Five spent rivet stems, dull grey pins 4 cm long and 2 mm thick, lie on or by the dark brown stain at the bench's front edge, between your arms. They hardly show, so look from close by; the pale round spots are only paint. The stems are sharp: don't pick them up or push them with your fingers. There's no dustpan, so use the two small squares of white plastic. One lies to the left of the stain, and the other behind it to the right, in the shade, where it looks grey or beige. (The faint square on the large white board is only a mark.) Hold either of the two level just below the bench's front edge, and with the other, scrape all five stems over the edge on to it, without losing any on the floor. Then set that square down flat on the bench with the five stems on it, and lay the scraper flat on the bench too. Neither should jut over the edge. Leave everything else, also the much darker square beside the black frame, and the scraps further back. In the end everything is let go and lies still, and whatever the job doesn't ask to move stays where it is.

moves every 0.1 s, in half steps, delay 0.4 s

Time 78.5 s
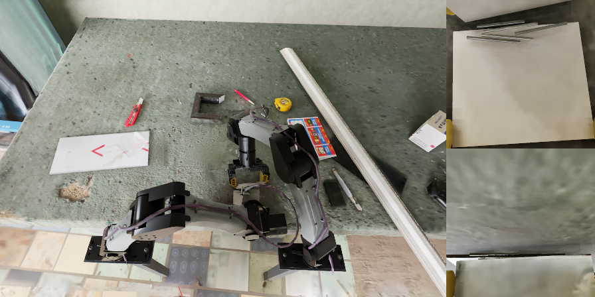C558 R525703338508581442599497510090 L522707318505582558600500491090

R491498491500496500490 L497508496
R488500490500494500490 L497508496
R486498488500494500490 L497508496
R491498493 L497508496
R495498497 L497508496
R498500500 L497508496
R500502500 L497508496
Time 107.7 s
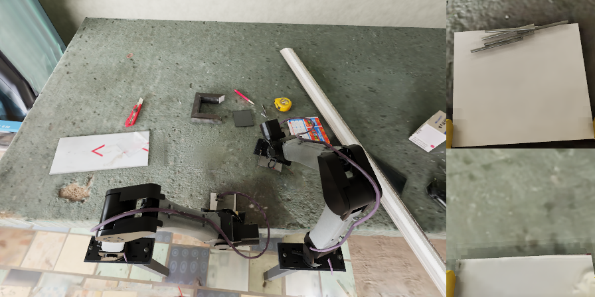C558 R552703376514585551595502470090 L501707315502577563600503492090

R504496526519500495490 L508490501493504495490
R505498521516502496490 L508490501495504495490
R507502517514504496490 L508490499497502496490
R508504513512504496490 L508490497
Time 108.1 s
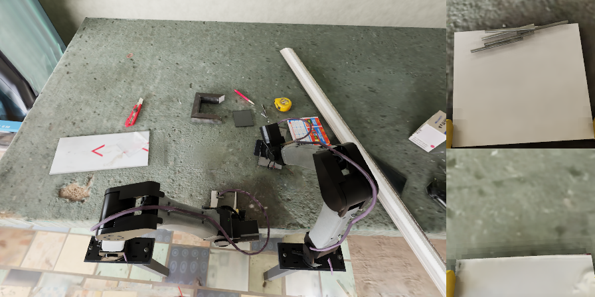C558 R552706379515580558597500476090 L502707317503577563600503492090

R507504509510504496490 L508490497
R507504507508504497490 L508490497
R507504505506504497490 L508490497
R507504503506504497490 L508490499
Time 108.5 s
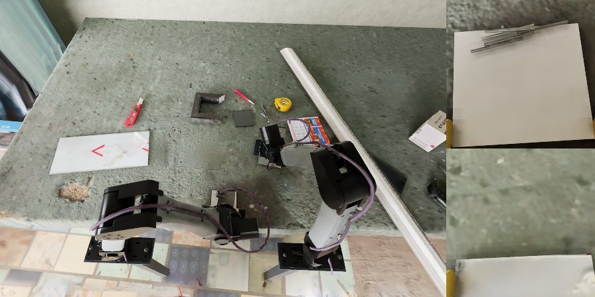C558 R551707381515578561597500477090 L502707317503578562600503491090

R507502503506504497490 L506490499
R507504503506504497490 L506492501
R507502503506504497490 L504494501
R506502501 L504496501
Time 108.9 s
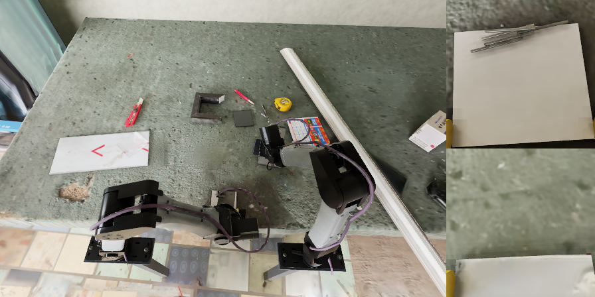C558 R552707381515577562597500477090 L502707317504579561600502491090

R504502499 L504498501
R502502498 L504498501
L504498501
R501502496 L504498501
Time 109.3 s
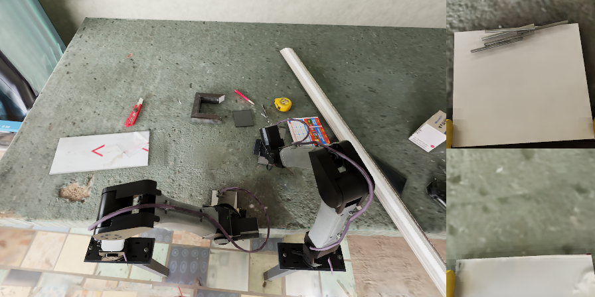C558 R552707382516575564597499476090 L502706317504579561600502490090

L504498501
R501502496 L502498500
R501502496
hold
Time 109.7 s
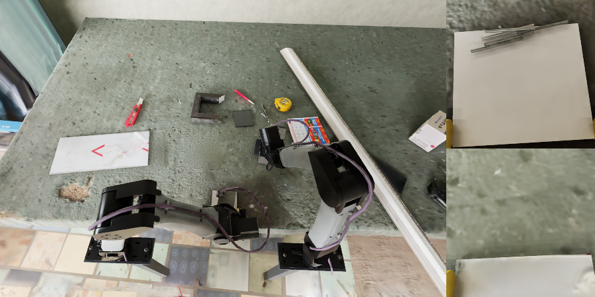C558 R552707382517575564597499476090 L502706317505579561600502490090

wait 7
L500502502498500500490
L500502502496500501490
L500504500494500499490
L500506500490500500490
L500506500490500500490
L500508500492502499490
L502508498494502499490
L503508495
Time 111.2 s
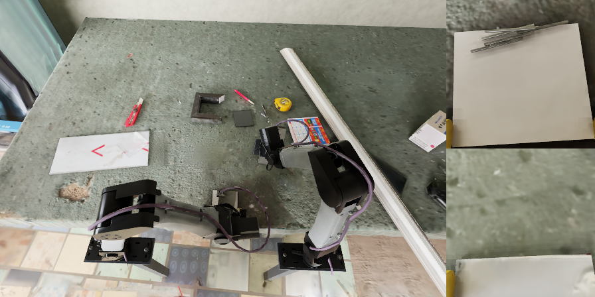C558 R552707382517575564597499475090 L503706317505579561600501491090

L501510496
L499512496
L499514496
L497516496
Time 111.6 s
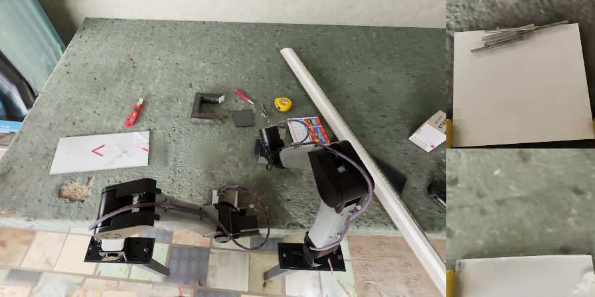C558 R552707382517575564597499475090 L503706318505580560600501491090

L495518497494502503490
L495520495494502503490
L493522495494502503490
L493522495494502503490
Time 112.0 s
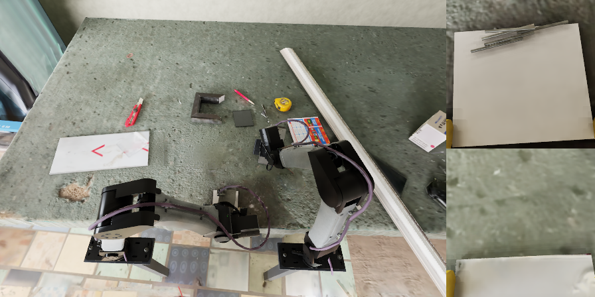C558 R552707382517575564597499475090 L503706318506580560600500491090

L491524495495502505490
L489524496495502505490
L487524494495502507490
L487524494493502507490
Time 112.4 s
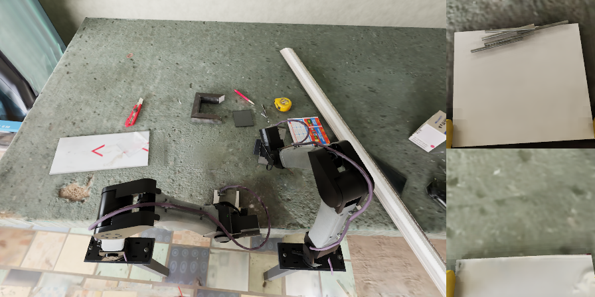C558 R552707382517575564597499475090 L504706318507580560600499491090

L485524494493500507490
L487522496495500507490
L490518498497500507490
L492514499
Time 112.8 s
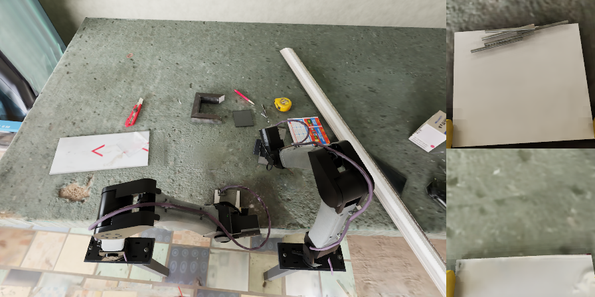C558 R552707382517575564597499475090 L504706318508580560600498490090

L492514499
L500500500500500500490
hold
hold
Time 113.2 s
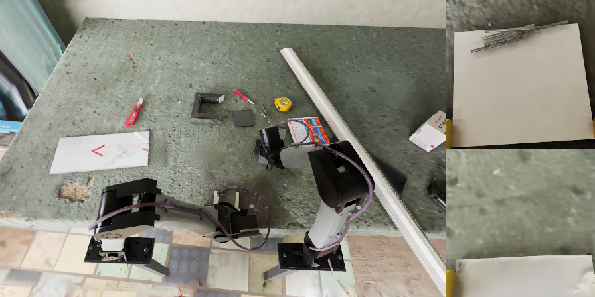C558 R552707382517575564597499475090 L504707317507581559599499490090

hold
R498500500498500502514 L500500500500500500514
R500498500498500502505 L500500500500500500505
hold
R497496505
R497482507 L500484500
R497468507 L500470500
R496432501 L499434494
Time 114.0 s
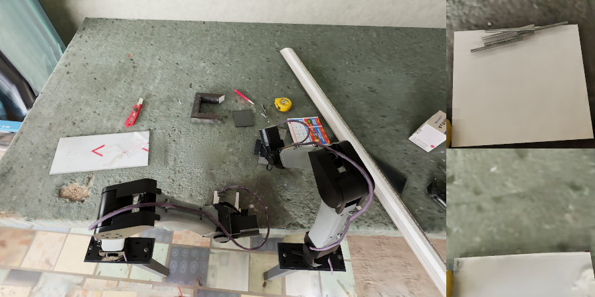C558 R553707381517575563596500474093 L504707317507581559599499490093

R494396501 L504396489
R491374507512498500500 L510376484
R484366517519498503500 L509372480501500492500
R485396519518498501500 L501404480
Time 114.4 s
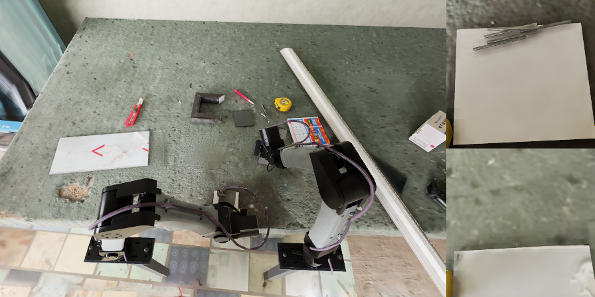C558 R553707379517578561597499474093 L503707317505581558599501490093

R487426518514500500500 L493434483
R489448522514500500500 L492458489
R490452528516502501500 L499464492
R489450534521502503500 L507462495503498491500
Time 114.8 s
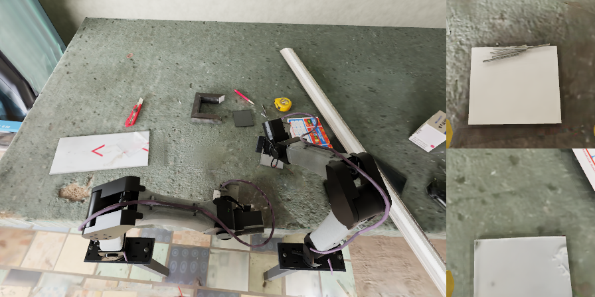C558 R553693375517579559597498476093 L505692316506581558599500490093

R488446540523502505500 L511462494502498490500
R486444543525502506500 L513462494502500488500
R485444545527502506500 L514464496502500488500
R486448541525502504500 L510468496502500490500
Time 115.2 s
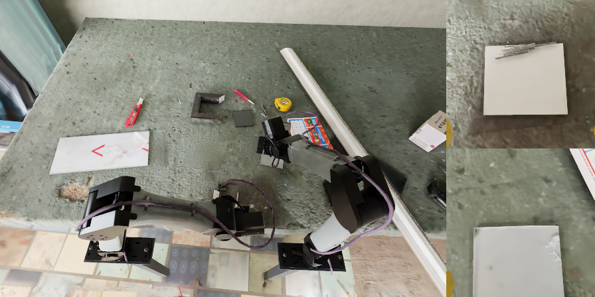C558 R553693373518582555597494476093 L502692315502582558599504490093

R491460532521502503500 L508476499503500491500
R495476521514502502500 L504488501
R500490510506502501500
R501498504
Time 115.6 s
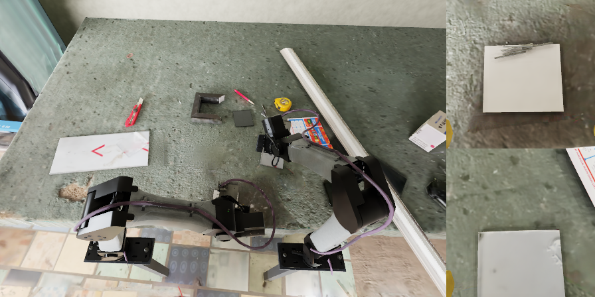C558 R552690375517580558597496476093 L503689314504581558599502490093

hold
hold
hold
hold
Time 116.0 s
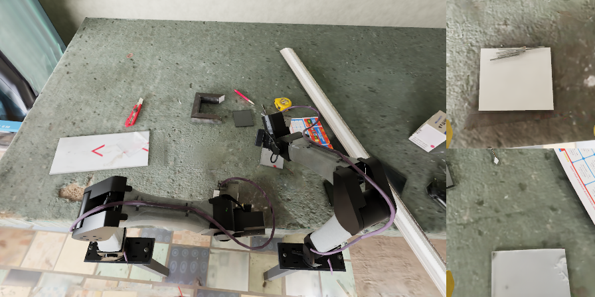C558 R552686378517575563597499475094 L504687314507581558599499490093

hold
hold
hold
R500504498
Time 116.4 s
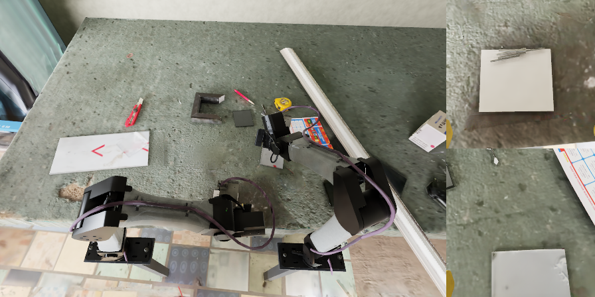C558 R552686378517575564597499475094 L504687314507581559599499490093

R500504498
R500504498
R500504498
R500504498
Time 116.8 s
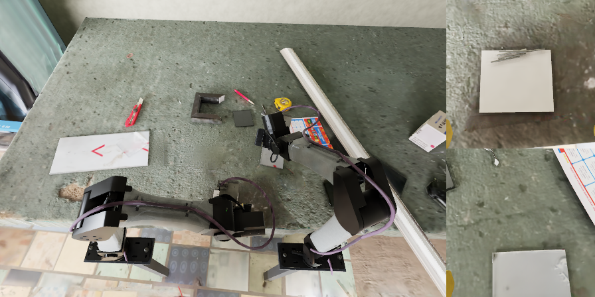C558 R552686378517575564597499475094 L504687314507581559599499490093

done
